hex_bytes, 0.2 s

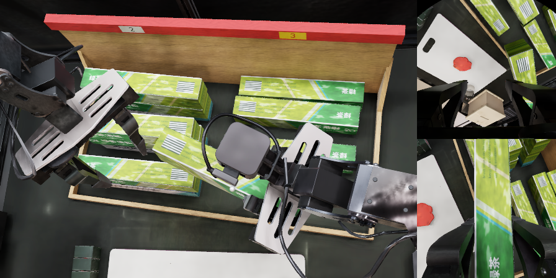R -67 620 129, -56 80 23, 43 4 90, 34. L -230 550 150, 17 97 -19, 75 0 66, 52. Camera 850, -20 93 30, 98 21 0

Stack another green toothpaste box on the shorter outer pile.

98E6D08956D681696794D800800800800800800020
